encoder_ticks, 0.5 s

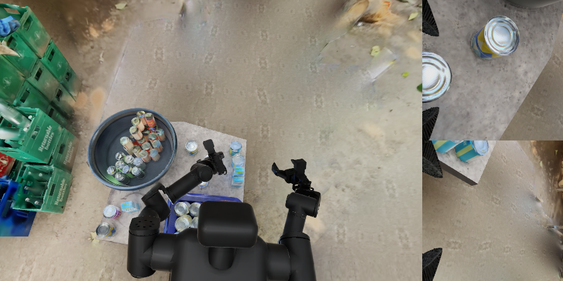R joints 8 -7 -18 -116 11 47 41, 475 -334 184, 77 22 -60, 26 -96 -1, 95. L joints -30 13 -55 -79 86 10 78, 491 76 87, 45 24 -86, 46 -89 -1, 95. Camera 53 41 1378, 39 2 -92, 8 -100 2
2140,1963,1842,731,2176,2578,2515,95,1704,2201,1428,1149,3022,2163,2940,95

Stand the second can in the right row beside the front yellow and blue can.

2140,1963,1842,731,2176,2578,2515,95,1664,2238,1487,1188,3059,2171,2925,95
